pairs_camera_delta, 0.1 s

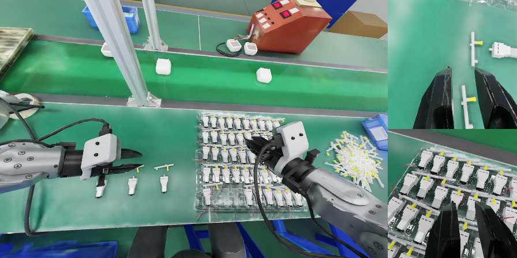R 159 31 320, -34 -44 83, 93 -30 22, 18. L -145 81 301, 67 15 72, 25 88 -41, 21. Camera 377, 7 -45 -89

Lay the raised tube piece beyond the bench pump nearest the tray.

R: position x=+0 y=+0 z=+0 grip=+1 | L: position x=-17 y=-40 z=-11 rotation rx=-0.5 ry=+0.1 rz=-0.7 grip=+9
